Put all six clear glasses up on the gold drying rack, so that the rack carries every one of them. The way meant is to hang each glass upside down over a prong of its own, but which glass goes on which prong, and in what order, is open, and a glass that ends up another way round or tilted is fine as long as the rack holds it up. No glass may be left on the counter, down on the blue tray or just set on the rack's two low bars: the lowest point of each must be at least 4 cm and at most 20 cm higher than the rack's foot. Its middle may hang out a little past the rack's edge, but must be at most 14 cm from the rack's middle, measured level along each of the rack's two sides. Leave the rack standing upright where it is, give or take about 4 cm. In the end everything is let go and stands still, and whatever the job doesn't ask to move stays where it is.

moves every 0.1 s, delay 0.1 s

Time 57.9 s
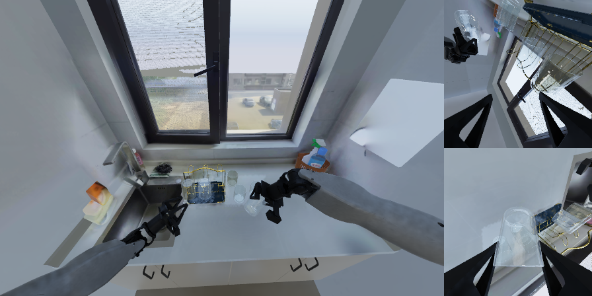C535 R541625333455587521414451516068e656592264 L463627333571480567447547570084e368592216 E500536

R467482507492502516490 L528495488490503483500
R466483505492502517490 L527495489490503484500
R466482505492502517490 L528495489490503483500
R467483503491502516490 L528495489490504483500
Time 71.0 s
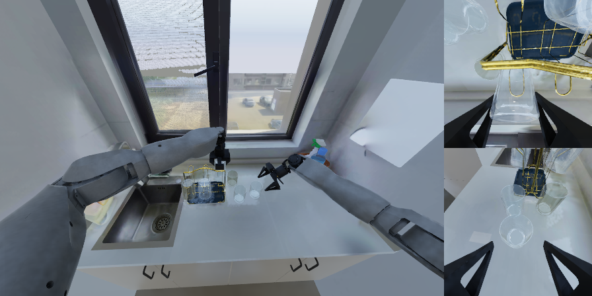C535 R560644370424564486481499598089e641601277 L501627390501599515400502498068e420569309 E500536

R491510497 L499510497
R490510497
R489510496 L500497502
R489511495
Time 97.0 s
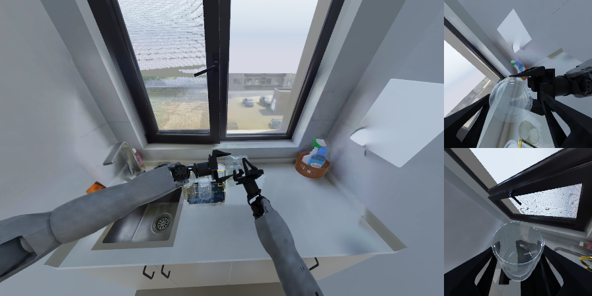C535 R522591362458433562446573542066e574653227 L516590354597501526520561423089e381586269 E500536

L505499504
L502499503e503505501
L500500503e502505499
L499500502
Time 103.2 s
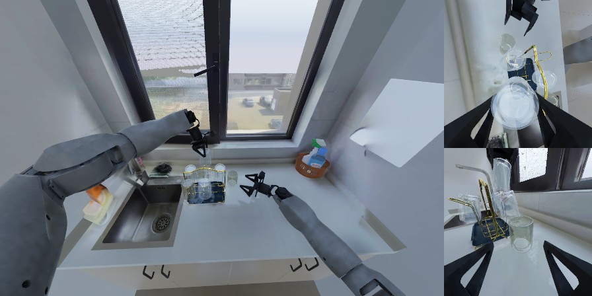C535 R535648379412503548548505588089e616638250 L480608393539588473492474404065e415557308 E500536

R497505504502501495500
R499501503
R501499502
R501501501
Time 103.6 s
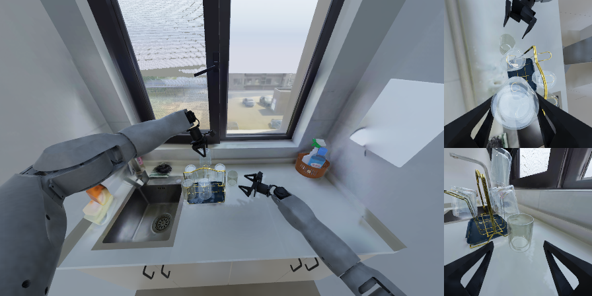C535 R534649380413506549549501587089e616638251 L481608392539588473492474404065e415556308 E500536

hold
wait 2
R499503503 L500514497
R498506505 L500529493499500500490
R498507506501499500500 L499539490
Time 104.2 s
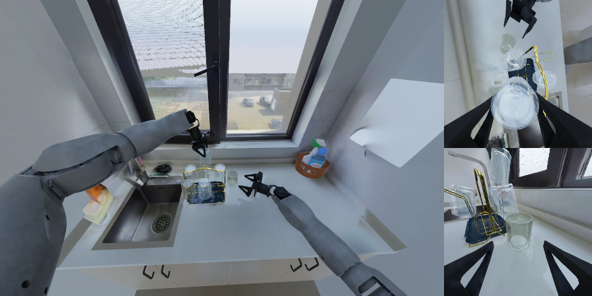C535 R535650381413507549549501587089e616638251 L480609393539588474492475403065e414557308 E500536

R486506509 L500545487
R476506512 L501541488
R473503512 L501534489
R479500510 L501523492
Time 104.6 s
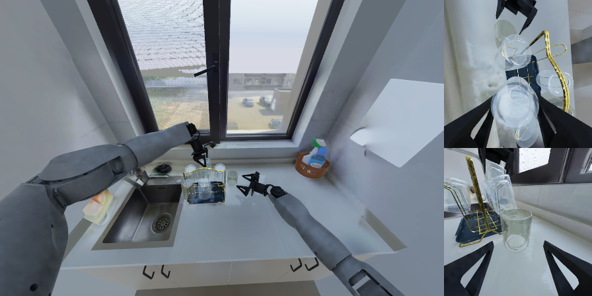C535 R530654384413507548549500587089e612638255 L480625389539588473493473404065e413564306 E500536

R484500509 L501512496
R487502509 L500505498
R488502508
R489501506
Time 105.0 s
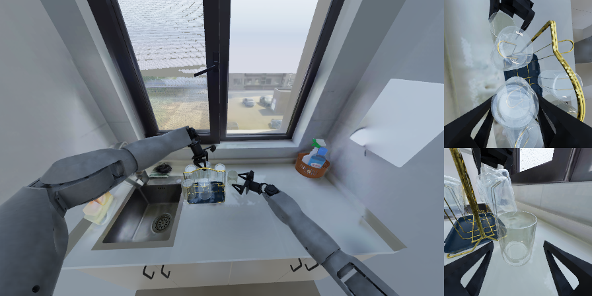C535 R525655388413507548549500587089e607638259 L480629387539588472493473404065e412566305 E500536

R488500504
R490501504
R492501504
R493500504
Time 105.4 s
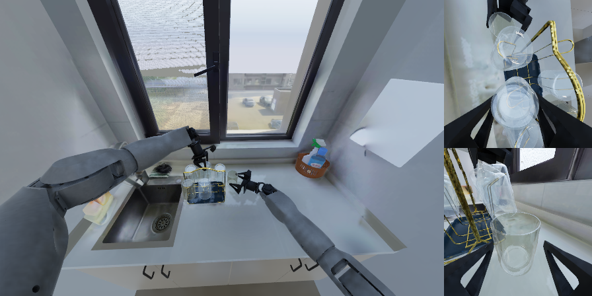C535 R521656389413507548548500587089e604638261 L480629387539588472492473404065e412566305 E500536

R492500504
R494500502
R496499501
hold
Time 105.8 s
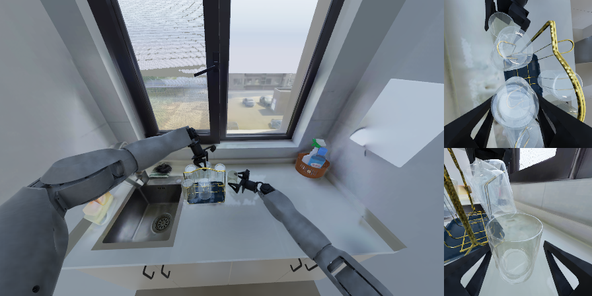C535 R519656390413507548549500587089e602638262 L480629387539588472492473404065e412566305 E500536

hold
hold
R499500500500500500491 L500500500500500500521
R499500500500500500491 L500500500500500500521
R499500500500500500482 L500501500500500500516
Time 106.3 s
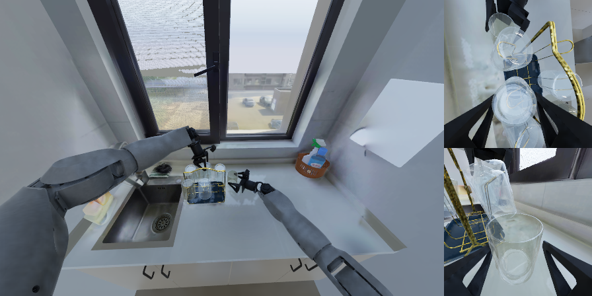C535 R519656390413507548549500587083e602638262 L481629387539588472492473404076e412566305 E500536

R499500500500500500482 L499503499
R500500500500500500482 L499502499
R500500500500500500482
R500500500500500500491
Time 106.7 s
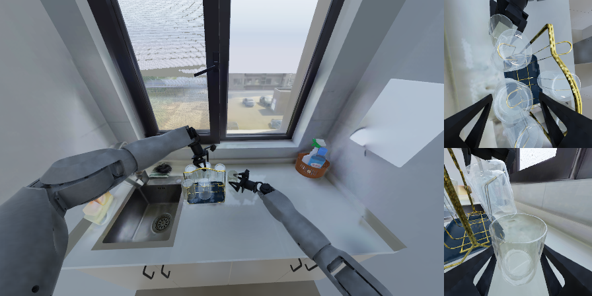C535 R519656390413507548549500587068e602638262 L481628387540588472492473404084e412566305 E500536

R500500500500500500491
R500487500500500500491 L495490503
R500475500 L490478507
R502456499 L484460512501500499500
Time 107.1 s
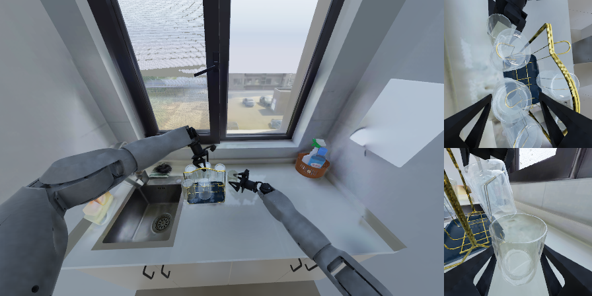C535 R519656390413507549549500587068e602638262 L481628387539587472492473404084e412566305 E500536

R505440499 L479447516504499497500
R509448500505500500490 L484449504507499494500
R509464498508500497490 L490458490508500492500
R508476497509500496490 L493467480508500491500
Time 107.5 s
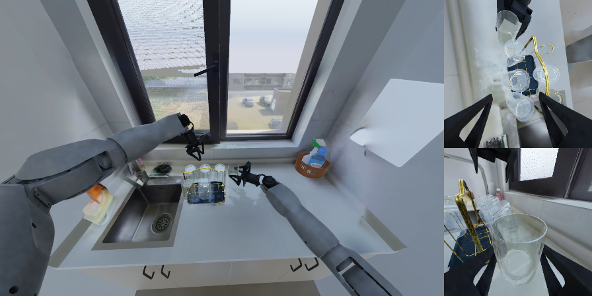C535 R520639390413508548548497588068e607636262 L475608390544587477490479403084e407559303 E500536

R504485497505500498490 L492486487504500495500
R502488497507500498490 L493485485504500495500
R502490497510500496490 L497479481507500492500
R501487496512499495490 L501472472508501490500
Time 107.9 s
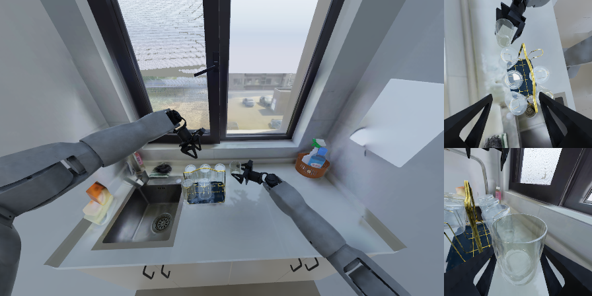C535 R522635389414509550549488587068e611635262 L472601386550585483489487401084e397557297 E500536

R501489497507499497490 L492483483505499494500
R502488498508500497490 L491486483504499495500
R503485499510500495490e504499498 L495483477506500493500
R502483497512500495490 L501477468507502491500
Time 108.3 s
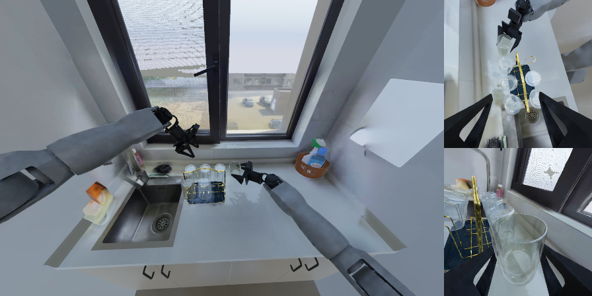C535 R522634388414510550547476585068e613634262 L471592378559580491489497401084e387557287 E500536

R502486498508500498490 L496484481505500494500
R501487496510499496490 L497487484504499495500
R502487495514499492490 L504487480505500495500
R502482494518500491490 L507491480503502496500
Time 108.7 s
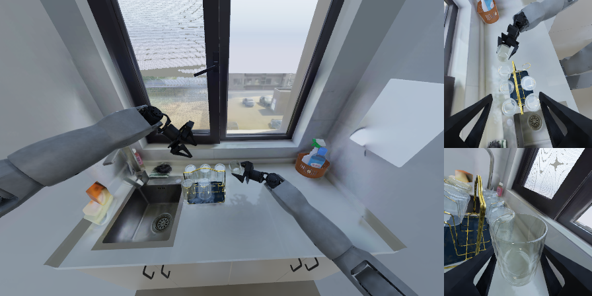C535 R522630387414509551544462581068e614634261 L471584370566575498489507401084e380557278 E500536

R503478495518500492490 L502496492
R501478494518499492490 L498501501
R501480494518499491490 L499502501
R501480494517500491490
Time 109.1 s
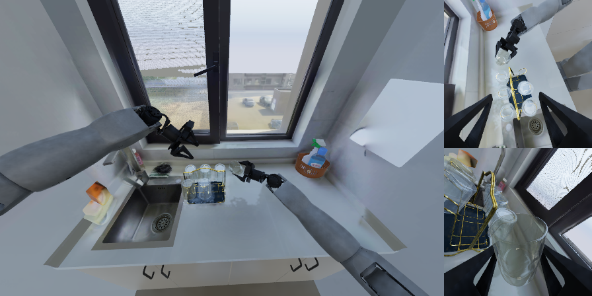C535 R523625384416510553535435568068e620632260 L474581364569572498486510401084e377557275 E500536

R500479493517500491490
R499479493518499492490
R498480493518499492490
R499481493517500491490
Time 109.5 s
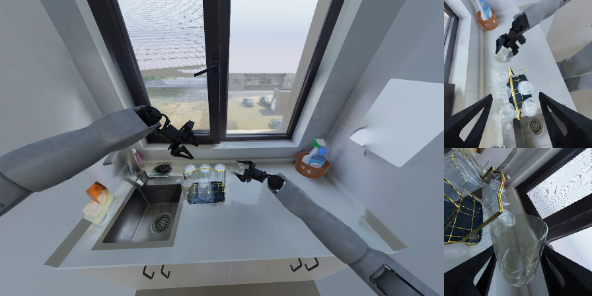C535 R522621382417509555525417551068e624629260 L474582364569572498486510401084e377557275 E500536

R498480492517499491490
R498479492517499492490
R497480493518499492490
R496481492518499491490
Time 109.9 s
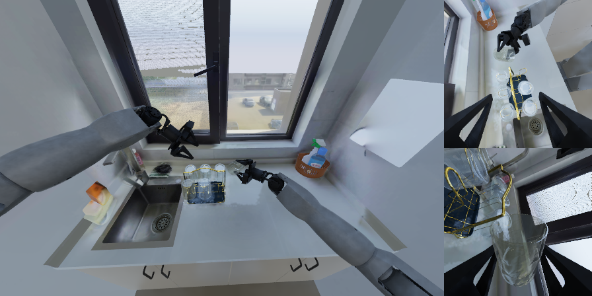C535 R522616379418508556512405530068e628627259 L474582364569572498487510401084e377557275 E500536

R496483492517499491490
R496481492517500492490
R496480492517500492490
R495482492517500492490
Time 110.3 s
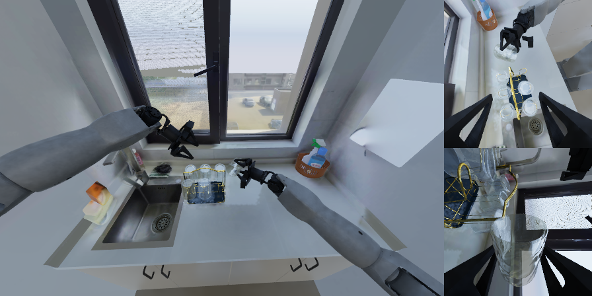C535 R520612376418506557498400508068e630625260 L474582364569572498487510401084e377557275 E500536

R495482492518499491490
R495483493518500491490
R495482492517500492490e503497501
R494482492517500492490e502498501
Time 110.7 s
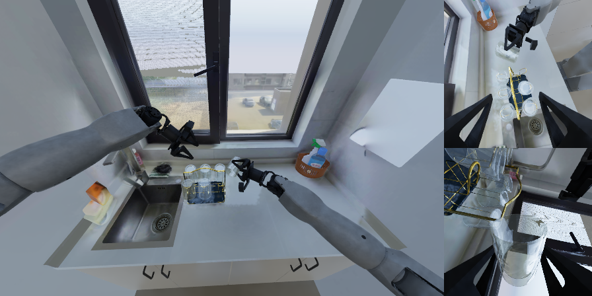C535 R518609372419505558483403484068e633623260 L474582364569572498487510401084e377557275 E500536

R493484491517499492490
R492486491517499492490
R493485492517500491490
R494484493517500491490
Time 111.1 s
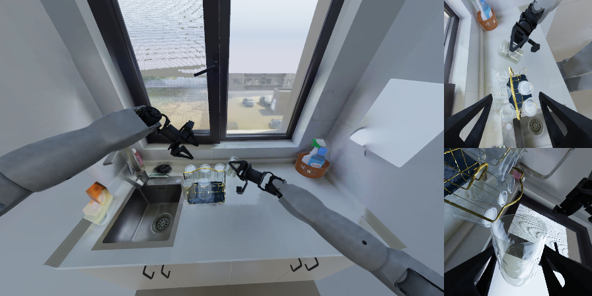C535 R515606369418503558473410465068e633622260 L474582364569572498487510401084e377557275 E500536

R492483492518499492490
R491485492518500492490
R491487492517500492490
R490487491517499492490
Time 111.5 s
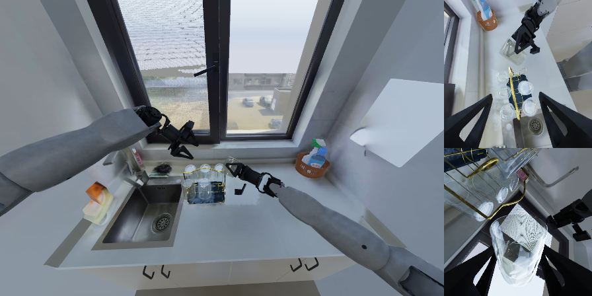C535 R511603366419500558459428444068e635620262 L474582364569572498487510401084e377557275 E500536

R490487492518499492490
R491488494518500492490
R490490493517500491490
R489492492517500491490
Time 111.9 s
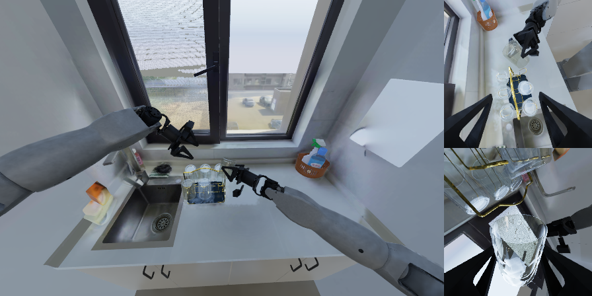C535 R507602363418498557451449429068e635618264 L474582364569572498487510401084e377557275 E500536

R490493493517500492490
R491496495517500492490
R491499496517500492490
R492500498517500492490
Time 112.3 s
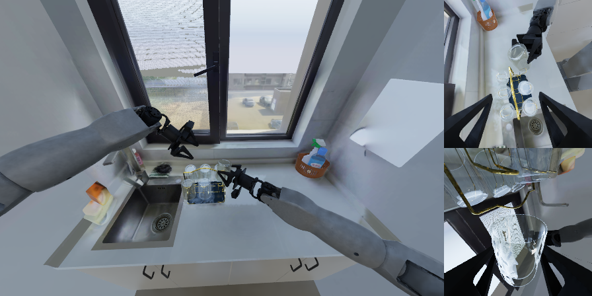C535 R503604360417497556446474420068e635617265 L474582364569572498487510401084e377557275 E500536

R494502500516500492490
R497499501511500495490
R499497501506500499490
R499498501504500500490
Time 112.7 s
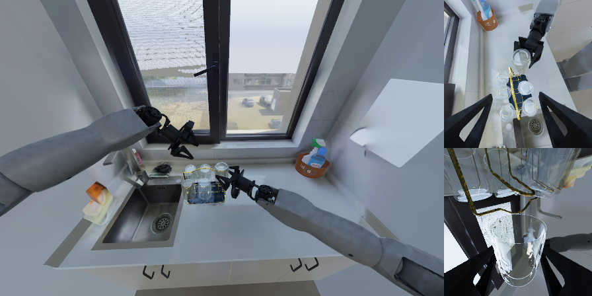C535 R501607359417497556445494417068e635616267 L474582364569572498487510401084e377557275 E500536

R498501501503500500490e504491507
R498502500503500500490e505489509
R500498502504500500490
R503492506504501501490
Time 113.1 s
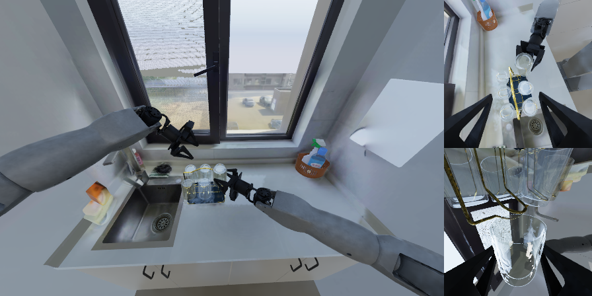C535 R499610357416496554446497416068e636615269 L474582364569572498487510401084e377557275 E500536

R502495504
R501496502e503494504
R501494501e503494504
R502492503
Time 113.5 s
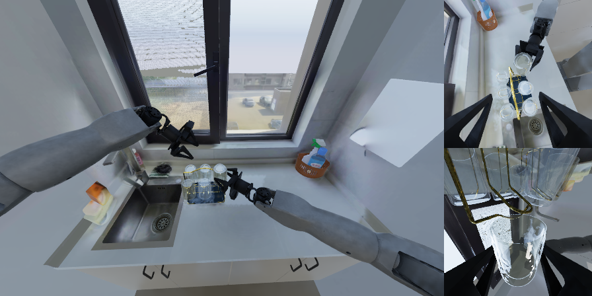C535 R499610358416495554446499416068e636614269 L474582364569572498487510401084e377557275 E500536

R503491504
R501495501
hold
hold
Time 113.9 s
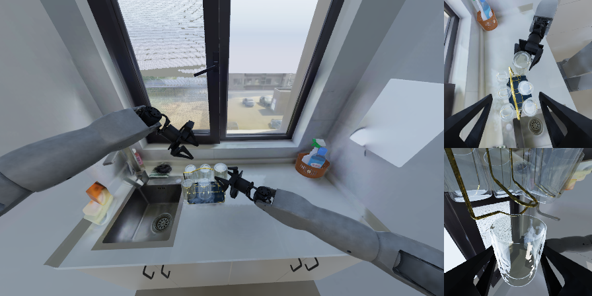C535 R500609359417494555445499416068e636613270 L474582364569572498487510401084e377557275 E500536

hold
hold
hold
hold
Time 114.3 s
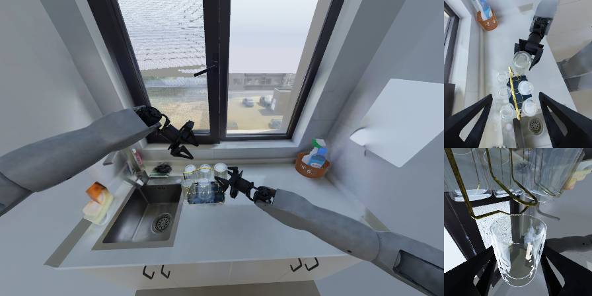C535 R500608359417494555445499416068e636613270 L474582364569572498487510401084e377557275 E500536

hold
R503509501
R506518503
R505532502
R503538502e499501499
R500539499e499500502
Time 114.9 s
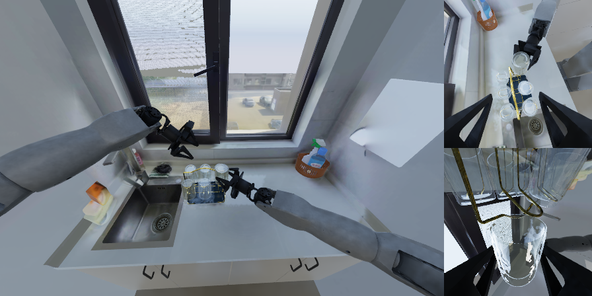C535 R501613360417492555445500417068e637613269 L474582364569572498487510401084e377557275 E500536

R500524500
R502506505
R500506505
R499514502e499496507
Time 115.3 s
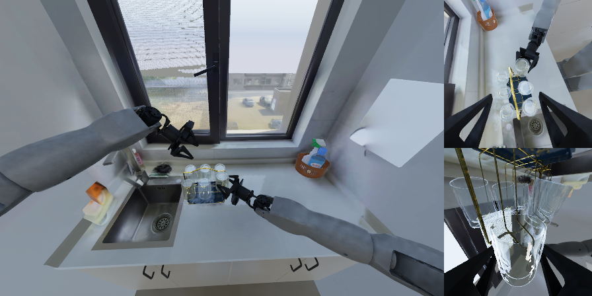C535 R502623359417494555445499417068e637613269 L474582364569572498487510401084e377557275 E500536

R498517499e500494508
R500512501
R502502505
R502505504
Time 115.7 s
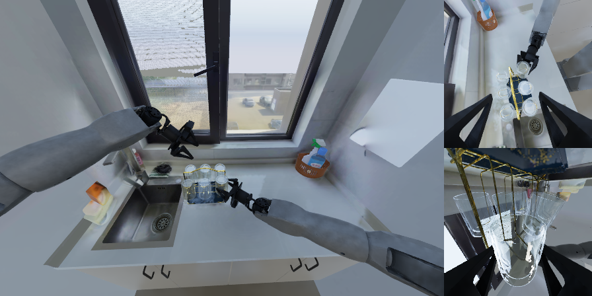C535 R501629359416494555445499416068e636612271 L474582364569572498487510401084e377557275 E500536

R501508502e500494507
R499510500e500493508
R499505501
R502498505
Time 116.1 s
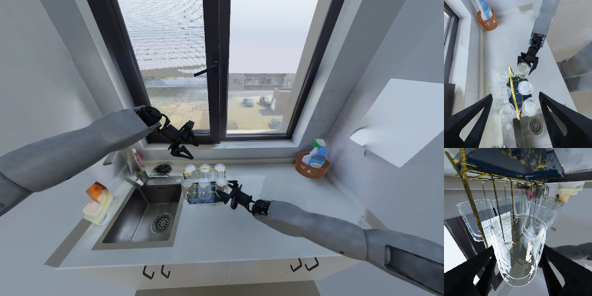C535 R501632358416495555445499416068e636611272 L474582364569572498487510401084e377557275 E500536

R501498504
R501500503
R501501502
hold
hold
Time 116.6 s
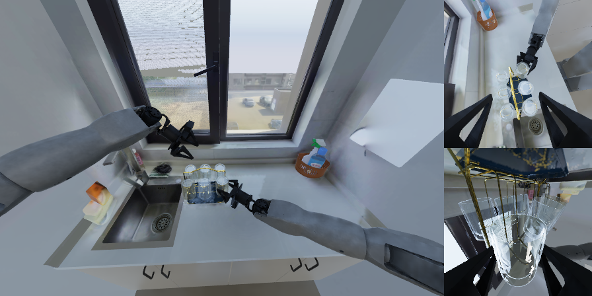C535 R502632359417494555445499417068e636610273 L474582364569572498487510401084e377557275 E500536

hold
hold
hold
hold
R499500500500500500518
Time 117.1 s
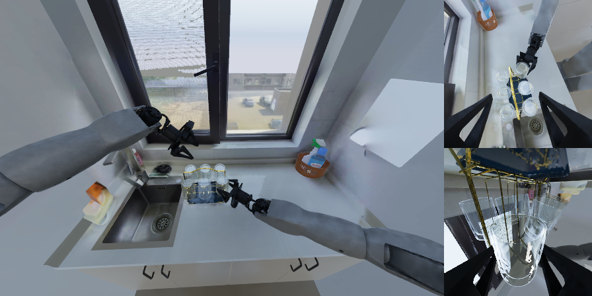C535 R502632360417494555445500417068e636610273 L474582364569572498487510401084e377557275 E500536

R500500500500500500518
R500501500500500500514
R500505498
R500505498
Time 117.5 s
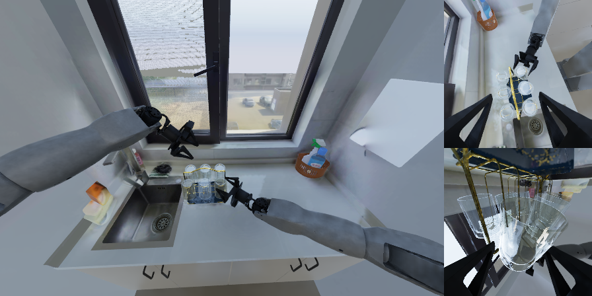C535 R502630360417493555445500417084e636610273 L474582364569572498487510401084e377557275 E500536

R500504499
R500503499
R510501493
R519499487
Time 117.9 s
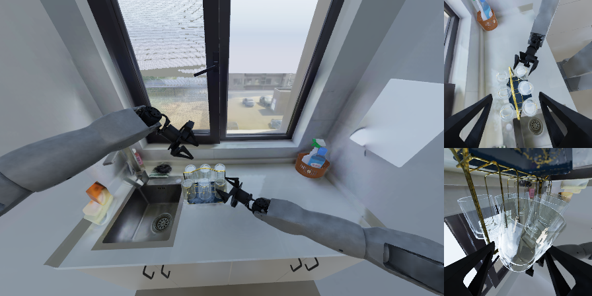C535 R502630360417493555445500417084e637610272 L474582364569572498487510401084e377557275 E500536

R529498481
R535500480
R533500479499501500500e528481481
R531495481496502504500e526481481
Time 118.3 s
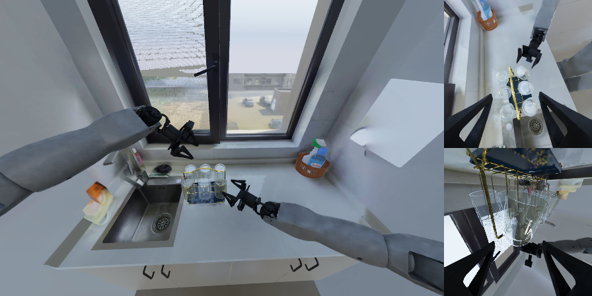C535 R511629353417493555445500417084e645606267 L474582364569572498487510401084e377557275 E500536

R532490484493502507500
R532483489494503508500
R533489492493503507500
R530496494493502507500
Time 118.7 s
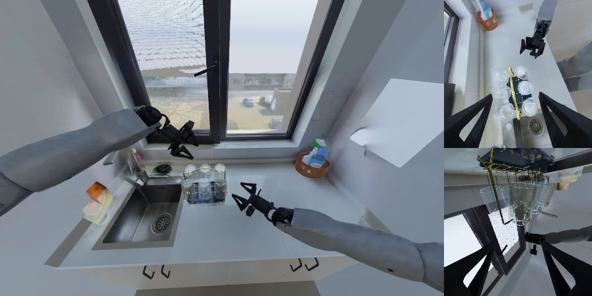C535 R523625348419490558443487419084e654600260 L474582364569572498487510401084e377557275 E500536

R526498497495502505500
R521496499496502504500
R515495498497501504500
R512497499498500503500
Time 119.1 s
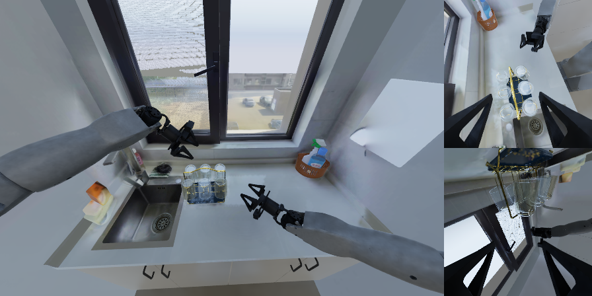C535 R532624346421490561442478421084e659596254 L474582364569572498487510401084e377557275 E500536

R511499499498500502500
R510499500
R510498500499501502500
R509498500
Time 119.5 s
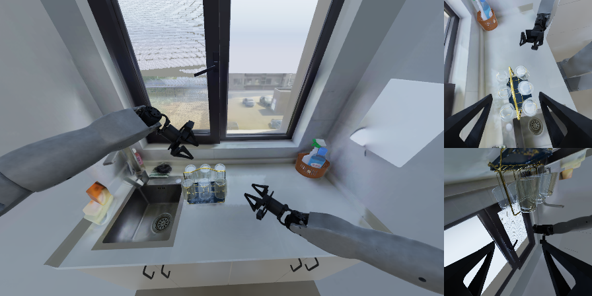C535 R536623346422489561443474422084e661594252 L474582364569572498487510401084e377557275 E500536

R508499499498501502500
R507499499
R504499499
R502499500
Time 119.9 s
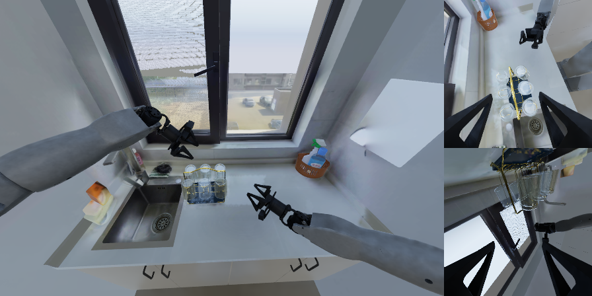C535 R539623346423489562443471423084e662593251 L474582364569572498487510401084e377557275 E500536

hold
hold
hold
hold
hold
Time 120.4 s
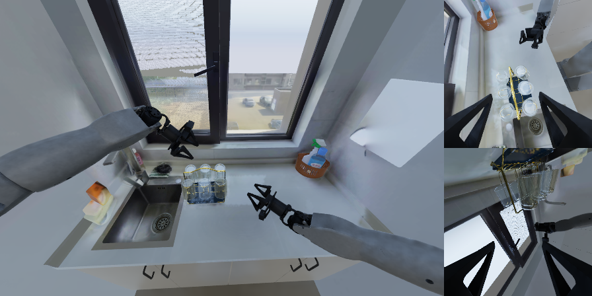C535 R539623346423488562443471423084e662593250 L474582364569572498487510401084e377557275 E500536

hold
hold
hold
hold
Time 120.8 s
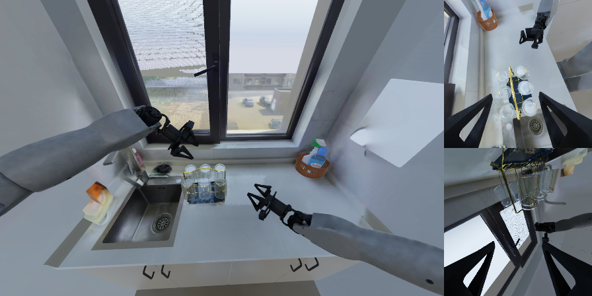C535 R539623346423488562443471423084e662593250 L474582364569572498487510401084e377557275 E500536

hold
hold
hold
hold
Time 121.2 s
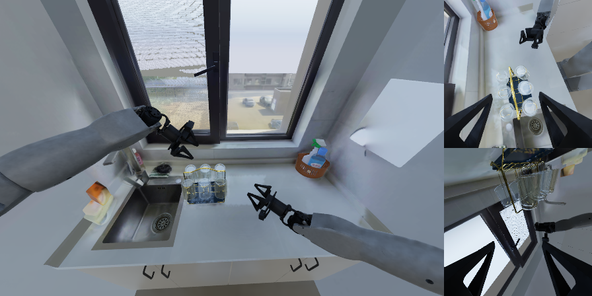C535 R539623346423488562443471423084e662593250 L474582364569572498487510401084e377557275 E500536

done
